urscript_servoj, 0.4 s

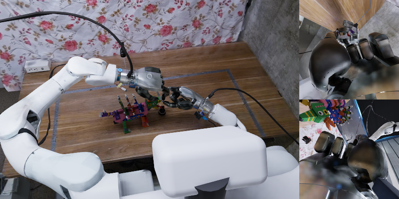R joints -60 -33 -14 -93 10 45 24, 430 -31 269, -22 98 -3, -92 -22 -34, 1, tips 6 -166 232, 6 -174 234, 9 -149 145, 31 -152 139, 49 -153 126. L joints -18 58 76 -103 39 -53 8, 426 -17 298, 9 -36 -93, 11 -92 37, 19, tips -31 157 224, -30 184 221, -17 158 128, 3 162 122, 21 171 111. Camera -174 120 1060, 61 -9 -78, -15 -99 0
servoj([-1.0435, -0.5799, -0.2430, -1.6229, 0.1733, 0.7927, 0.4113]) # right
rq_move(253) # right
set_thumb([0.006, -0.166, 0.232]) # right
set_index([0.006, -0.174, 0.234]) # right
set_middle([0.009, -0.149, 0.145]) # right
set_ring([0.031, -0.152, 0.139]) # right
set_little([0.049, -0.153, 0.126]) # right
servoj([-0.3222, 1.0068, 1.3194, -1.8063, 0.6766, -0.9324, 0.1377]) # left
rq_move(205) # left
set_thumb([-0.031, 0.157, 0.224]) # left
set_index([-0.030, 0.184, 0.221]) # left
set_middle([-0.017, 0.158, 0.128]) # left
set_ring([0.003, 0.162, 0.122]) # left
set_little([0.021, 0.171, 0.111]) # left

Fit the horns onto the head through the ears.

rq_move(255) # right
servoj([-0.3210, 1.0086, 1.3194, -1.8080, 0.6791, -0.9323, 0.1409]) # left
rq_move(217) # left
set_thumb([-0.030, 0.158, 0.223]) # left
